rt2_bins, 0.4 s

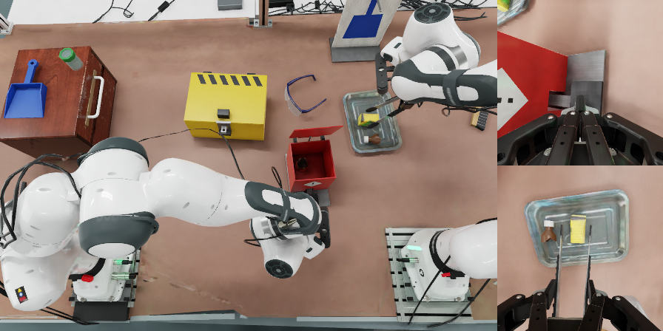R 465 -455 175, -4 -22 -98, 100 -9 -2, 50. L 167 -161 26, 61 -38 -70, -78 -12 -62, 0. Camera -39 5 1038, 32 4 -95, -1 -100 -5

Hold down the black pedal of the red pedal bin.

0 127 127 124 128 128 128 113 128 128 128 128 128 128 254
